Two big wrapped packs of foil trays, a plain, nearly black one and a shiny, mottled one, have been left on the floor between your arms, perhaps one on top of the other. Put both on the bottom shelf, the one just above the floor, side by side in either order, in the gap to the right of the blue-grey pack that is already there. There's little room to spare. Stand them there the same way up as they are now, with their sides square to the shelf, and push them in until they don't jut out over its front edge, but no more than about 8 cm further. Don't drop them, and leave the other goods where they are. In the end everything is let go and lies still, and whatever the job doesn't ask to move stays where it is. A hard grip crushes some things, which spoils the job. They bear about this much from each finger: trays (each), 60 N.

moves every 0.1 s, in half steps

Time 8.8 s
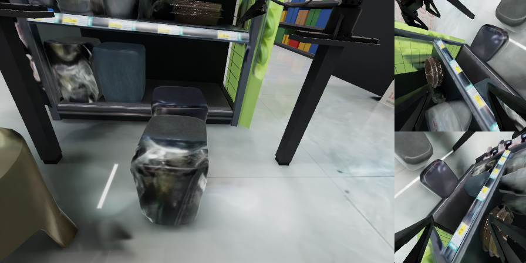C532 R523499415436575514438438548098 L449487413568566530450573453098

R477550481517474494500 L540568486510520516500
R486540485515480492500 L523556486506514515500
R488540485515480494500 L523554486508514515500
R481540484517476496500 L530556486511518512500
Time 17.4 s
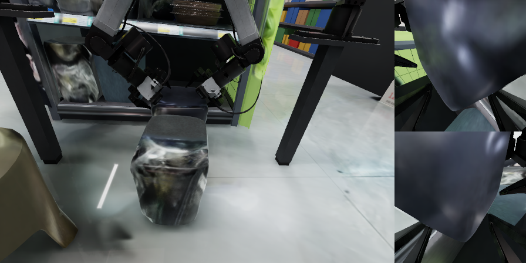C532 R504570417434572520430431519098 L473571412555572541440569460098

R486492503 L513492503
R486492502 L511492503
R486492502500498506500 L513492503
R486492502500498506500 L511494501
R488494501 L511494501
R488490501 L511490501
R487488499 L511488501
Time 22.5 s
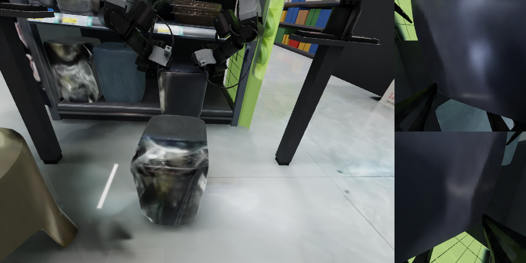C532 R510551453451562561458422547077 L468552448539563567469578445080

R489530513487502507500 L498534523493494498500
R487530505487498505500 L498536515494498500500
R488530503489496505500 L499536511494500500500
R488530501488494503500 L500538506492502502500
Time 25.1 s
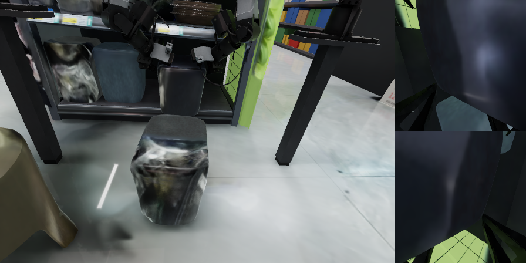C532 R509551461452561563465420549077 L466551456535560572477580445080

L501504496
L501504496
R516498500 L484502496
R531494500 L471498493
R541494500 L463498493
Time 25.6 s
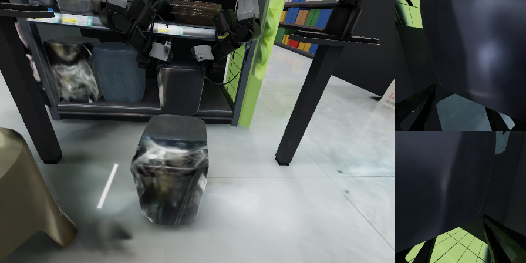C532 R509549462449558564468418548077 L465549457536558573479581446080

R551502497496500493500 L460502490497504503500
R554510494495500489500 L457516484494504508500
R558518491497500486500 L454524481493502512500
R560520493496502485500 L450522484493500514500
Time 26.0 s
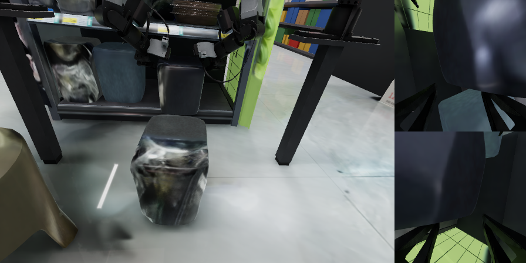C532 R510547461445557562469418548077 L465547456541557571481582446080

R565518498497504482500 L443520488496498516500
R569514503500508484500 L438520491496496517500
R572514506500510484500 L437518496498494517500
R566514508500510484500 L442518498498492517500
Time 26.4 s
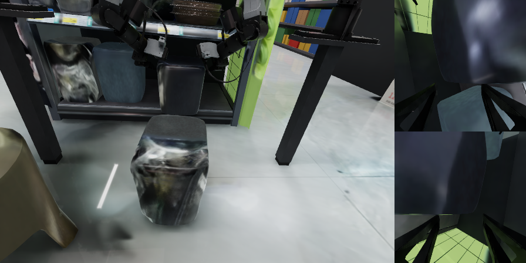C532 R512547460444557559468418548077 L463547455543558569479581445079

R560514509502512483500 L446518499498490515500
R556512510502512483500 L448518499498490515500
R556512510502512483500 L448516499498490515500
R556512510502514483500 L448518499498490515500
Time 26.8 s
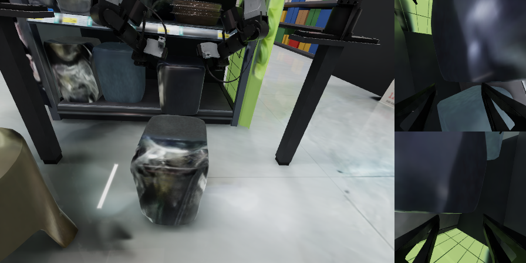C532 R513547460444558559468419548077 L463547455543558569479581445079

R556512510502514483500 L449518501500490515500
R548512510502512485500 L457516501500490515500
R535510508501508489500 L467516500499492513500
R522510505500506492500 L477514498499494511500
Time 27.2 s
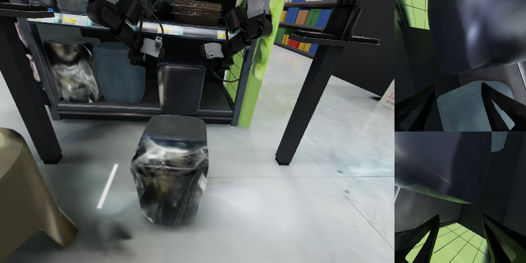C532 R517547461448559562466419549077 L459547456539559571478581445079

R514510498499504494500 L484514496498498507500
R507510496 L490514492498500507500
R505510495 L494514491
R502510493 L496514491
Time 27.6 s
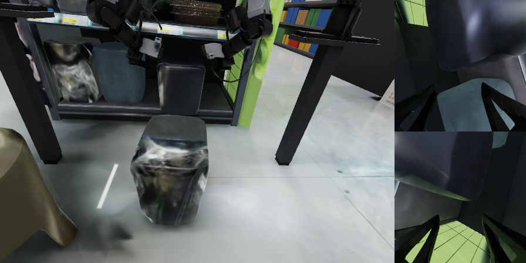C532 R518547462450559563466420549077 L457547456537559572477581445079

R502510493 L498512490
R500508494 L498512492
R500508494 L500512492
R500506494 L500510492
R500506494 L500510494
R501506496 L500510494
R501506496 L500508494
R501506496 L499508494
R501506496 L497508497
R501506496 L497508497
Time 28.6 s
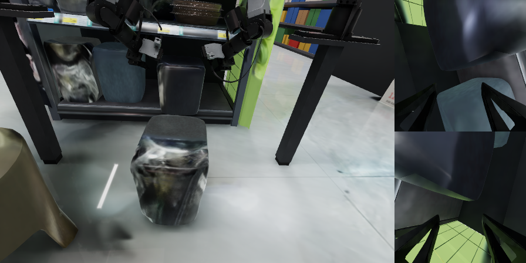C532 R519547462451560563466420549077 L457548456536560571477580445079

R501504498 L497508497
R501504498 L500504498
R501504498
R501504498
R502504500
R502504500
R501504498
R501504498
hold
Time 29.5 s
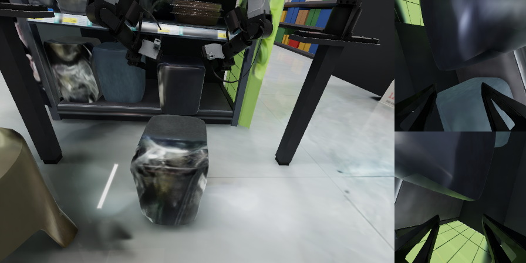C532 R519548461451560563466420550077 L456548455536560571476580444079

hold
hold
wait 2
R503498479499510511500 L504506493494496491500
R505498455495520522500 L507510486488492485500
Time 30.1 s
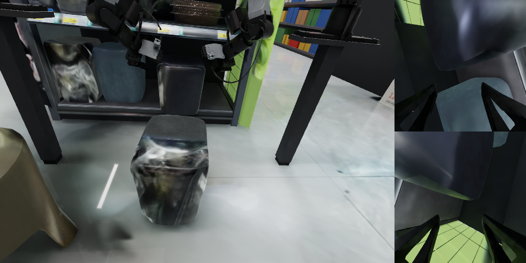C532 R519547460450558564469419550077 L456549455536561571477579444079

R510502433488530526500 L508518483484488479500
R513504429482538527500 L512524482481486476500
R514498434485544529500 L514528484479484474500
R513492439486550533500 L521522493480484472500
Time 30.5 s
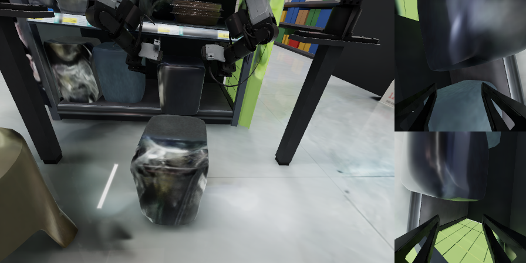C532 R519549447452558566486421559077 L457553452537564568488575435079

R514492441491552535500 L524520498480482472500
R517490444493552537500 L525520500480484472500
R519490452496552540504 L523522500480484470504
R518486456497550544500 L523524500480484470500
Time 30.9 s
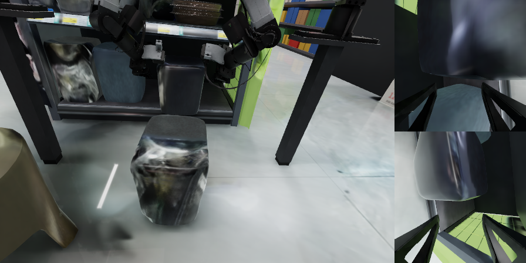C532 R519549435456554572510424564079 L459556452539565564502570428081

R516488459498548548500 L529516501486488477500
R514488459498546548500 L538506503492492485500
R510488458495546547500 L549498506498494490500
R501484456496548550500 L555494506500496492500
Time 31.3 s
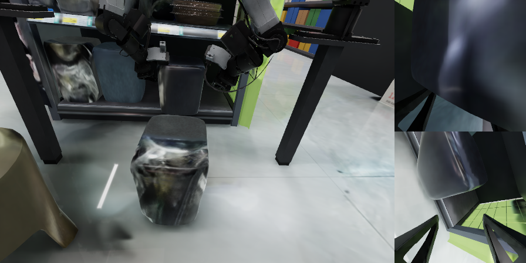C532 R524551425463552577531429563080 L464559452540567562508565425082

R486480454496548557500 L561492511500496494500
R465470451497550567500 L573490510502498493500
R451476455497550575500 L583488510502500493500
R442486459496550582500 L587488509505500495500
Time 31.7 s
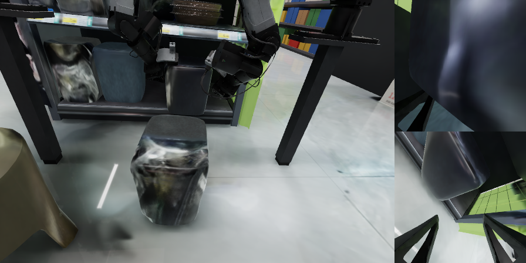C532 R524554417474549583551434555080 L472559453540568562509565424082

R446506477494548580505 L589488510504500493500
R454522491493546578505 L591488510504500493500
R487536507494544566500 L589488510504498493500
R514540515494542557500 L589490510504498493500
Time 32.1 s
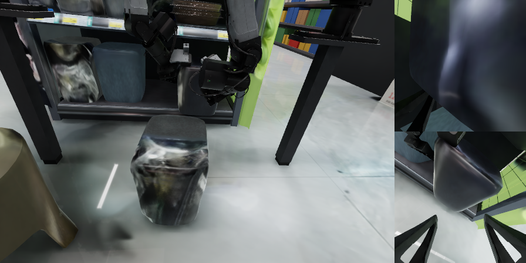C532 R521560415479546586579456543084 L485559454540567562508565424082

R529528524494540555500 L585490509504498493500
R534520526496540555500 L579490509502498493500
R533510539496538549500 L568490507502498493500
R526506543496534542500 L557490506502498493500
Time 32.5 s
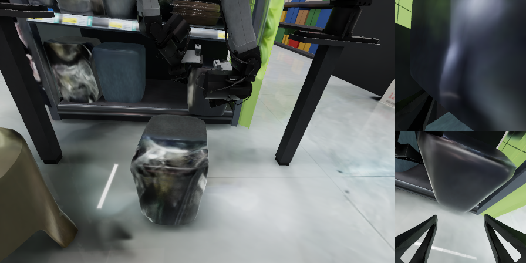C532 R526565419485546588593478528084 L495559455540567562508565425082

R519500543498528533500 L550490504502498493500
R516498529501518518500 L538490503502498493500
R515498525501514512500 L533490502504498493500
R510498524501512512500 L532492502502498493500
